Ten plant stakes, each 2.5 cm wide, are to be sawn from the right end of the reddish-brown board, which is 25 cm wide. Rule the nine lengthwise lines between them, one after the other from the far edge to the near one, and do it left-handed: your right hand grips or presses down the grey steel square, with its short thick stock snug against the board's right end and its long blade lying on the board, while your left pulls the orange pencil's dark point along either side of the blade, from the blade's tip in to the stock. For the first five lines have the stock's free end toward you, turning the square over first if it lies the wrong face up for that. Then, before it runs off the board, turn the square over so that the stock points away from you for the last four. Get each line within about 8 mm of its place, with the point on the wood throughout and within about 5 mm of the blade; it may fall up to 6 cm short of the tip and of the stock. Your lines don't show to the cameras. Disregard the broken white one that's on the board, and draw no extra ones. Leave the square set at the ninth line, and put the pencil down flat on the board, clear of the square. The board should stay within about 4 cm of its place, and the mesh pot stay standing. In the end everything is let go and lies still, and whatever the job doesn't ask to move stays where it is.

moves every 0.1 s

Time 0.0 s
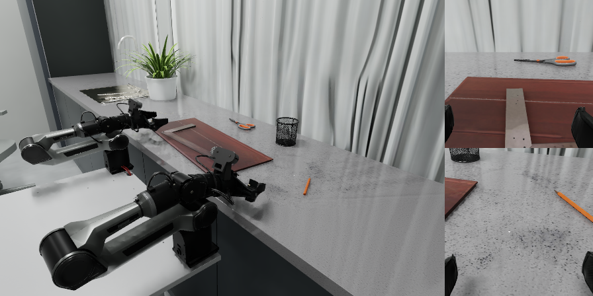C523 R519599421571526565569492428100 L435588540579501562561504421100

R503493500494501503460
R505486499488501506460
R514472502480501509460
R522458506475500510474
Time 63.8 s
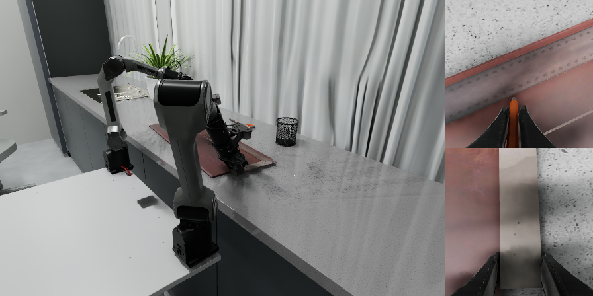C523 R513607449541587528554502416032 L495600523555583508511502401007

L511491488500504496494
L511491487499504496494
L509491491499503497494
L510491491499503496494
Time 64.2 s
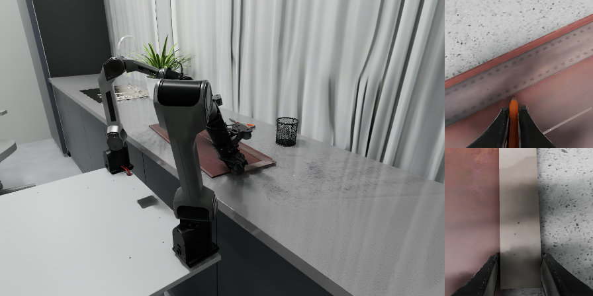C523 R513607449541587528554502416032 L497600520556583506508502400007

L510491490499503496494
L511491488499504496494
L511491487499504496494
L510491490499503497494
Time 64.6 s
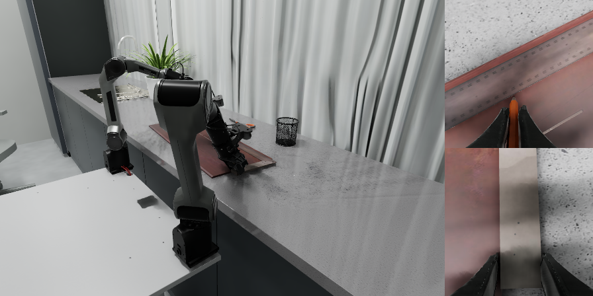C523 R513607449541587528554502416032 L499600517557582504504502400007

L510490490499503497494
L510490489499503496494
L510490488499504496494
L511490487499504496494
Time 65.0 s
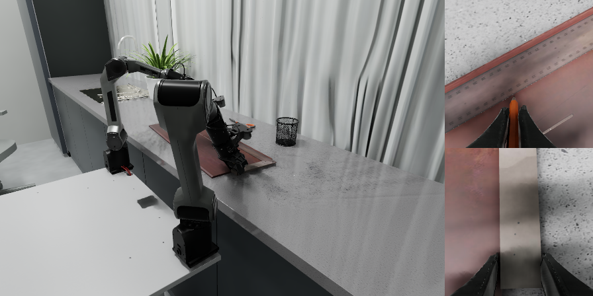C523 R513607449541587528554502416032 L501600515558582502500502400007

L509490490499503496494
L509490490499503496494
L510490489499504496494
L511489487499504496494
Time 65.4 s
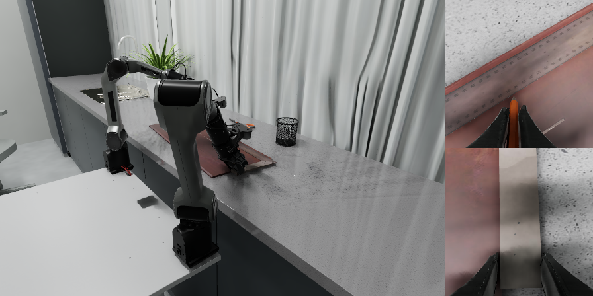C523 R513607449541587528554502416032 L502600512558581500497502400007

L511489486499504496494
L509490490499503496494
L509489490499503496494
L510489489499503496494
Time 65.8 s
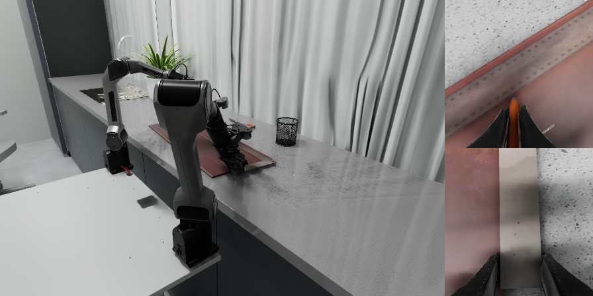C523 R513607449541587528554502416032 L504600509559581498493502400007

L511489487499504496494
L511489486499504495494
L509489490499503496494
L509488490498503496494
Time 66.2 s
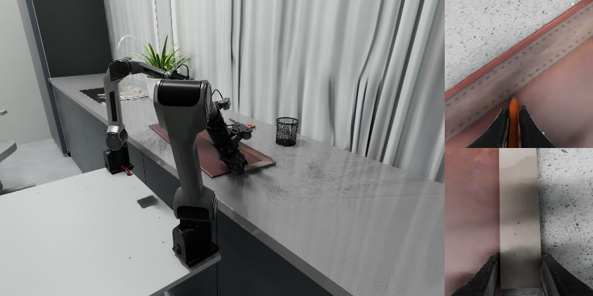C523 R513607449541587528554502416032 L506600506560580496490502401007

L510489489498503496494
L510488487498504496494
L511488486499504495494
L509488489499503496494
